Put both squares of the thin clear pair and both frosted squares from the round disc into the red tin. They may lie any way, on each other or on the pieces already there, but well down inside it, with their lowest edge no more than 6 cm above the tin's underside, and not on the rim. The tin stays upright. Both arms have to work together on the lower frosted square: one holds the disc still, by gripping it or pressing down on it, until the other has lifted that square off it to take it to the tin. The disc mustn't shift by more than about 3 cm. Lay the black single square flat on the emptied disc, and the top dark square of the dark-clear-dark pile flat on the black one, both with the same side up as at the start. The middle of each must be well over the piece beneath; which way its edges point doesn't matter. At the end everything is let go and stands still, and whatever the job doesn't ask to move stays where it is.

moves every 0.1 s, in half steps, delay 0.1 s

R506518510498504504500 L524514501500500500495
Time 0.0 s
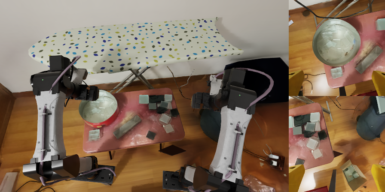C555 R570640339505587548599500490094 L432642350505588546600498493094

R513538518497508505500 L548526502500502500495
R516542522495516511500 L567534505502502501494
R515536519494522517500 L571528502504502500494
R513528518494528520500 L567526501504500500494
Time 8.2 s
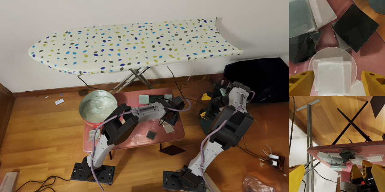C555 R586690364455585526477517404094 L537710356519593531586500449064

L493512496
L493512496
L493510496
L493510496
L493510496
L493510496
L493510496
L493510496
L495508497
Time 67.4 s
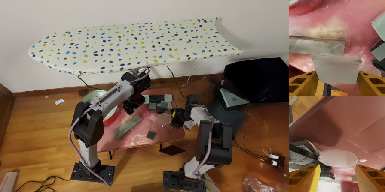C555 R543708351462589526459508409054 L486683355497600508569496572051

R467434508524466488500 L397470517524520519500
R465440507524464488500 L394472518523520521500
R465442502522464487500 L394472518522520523500
R463444501523464485500 L394474518520520522500
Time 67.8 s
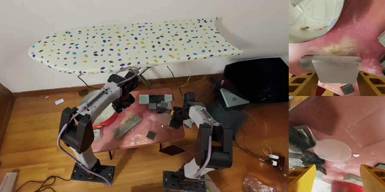C555 R541704350465591522473513405062 L471682357492599515575496566051

R463446501525464486500 L394476518520520522500
R464448500525464486500 L394480518519520523500
R465450498522464487500 L397482517519520523500
R465452498521464486500 L401496519517518524500
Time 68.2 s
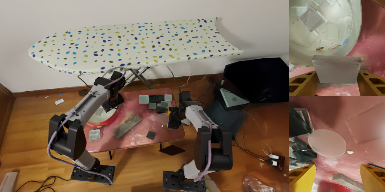C555 R537702348469593520490518402062 L456681359487596523580496559051

R464452500522464487500 L402508520515518523500
R464454500522464487500 L408516518513516522500
R463454497522464487500 L419532517509514518500
R463456497522464487500 L433540517508510515500
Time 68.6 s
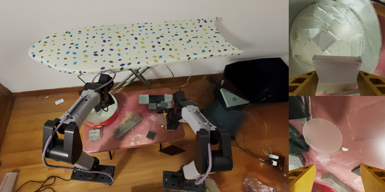C555 R533702345475595518509521403062 L443686363483594531584498554051

R463456497522464487500 L443548518505508512500
R461458493522462484500 L455560517502504510500
R457460492522458484500 L463572519498502508500
R464462495522466489500 L476558512497502505500
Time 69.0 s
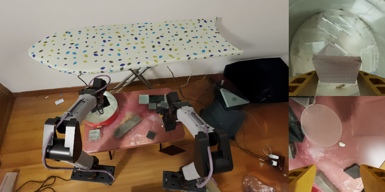C555 R529701343481597517529522407062 L435696366481591535586498551051

R465462493520464488500 L480544508
R463464490522460484500 L484530510
R456468484521454481500 L487520509
R456470484521452481500 L490512502
